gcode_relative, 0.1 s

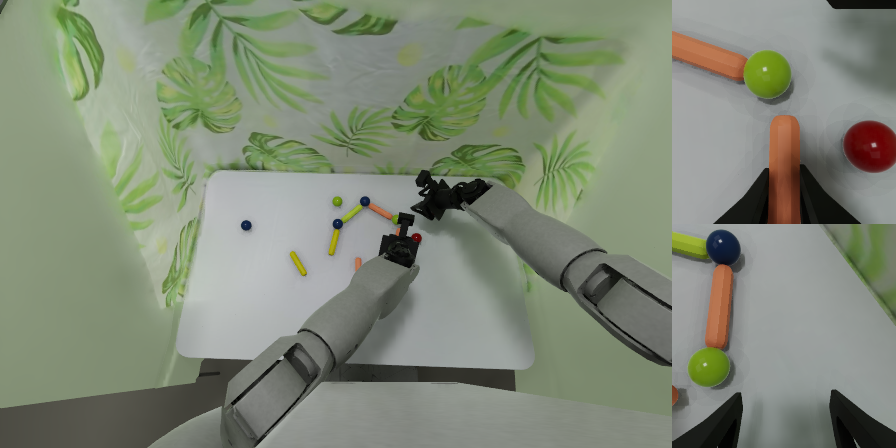R 621 -179 66, 33 53 -78, 85 -53 0, 55. L 506 -114 29, 59 -15 -79, -23 -97 1, 18. Base. Head 0 66. Camera 159 63 984, 39 1 -92, 0 -100 -1

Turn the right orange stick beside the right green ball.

T1 G91 G1 X0.0 Y0.0 Z0.0 A0.0 B0.0 C0.0 S55.2
T2 G91 G1 X1.0 Y4.8 Z-4.2 A0.5 B0.2 C0.2 S10.7
